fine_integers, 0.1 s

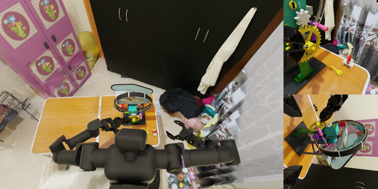R 301 -275 328, 61 75 -26, 77 -64 0, 105. L 380 55 232, 42 -71 -57, -40 41 -82, 11. Camera -142 -42 1521, 52 -1 -85, 2 -100 2
30112,-27536,32777,-19443,-9186,-14897,10501,38019,5503,23208,-8655,24781,-13510,1128

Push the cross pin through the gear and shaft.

30108,-27532,32775,-19438,-9188,-14898,10471,37905,4987,23004,-8664,24773,-13492,0
